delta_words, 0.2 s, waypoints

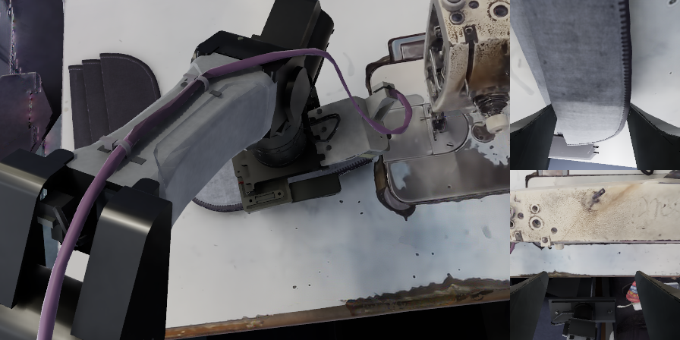R 211 417 291, -5 87 49, 100 1 8, 87. L -107 702 263, 0 100 7, 19 7 -98, 68. Camera 727, -14 92 35, 99 15 0

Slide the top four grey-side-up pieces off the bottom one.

R right 0 tipaway 0 L left 3 down 2 near 5 ccw 1 tipleft 1 close 6
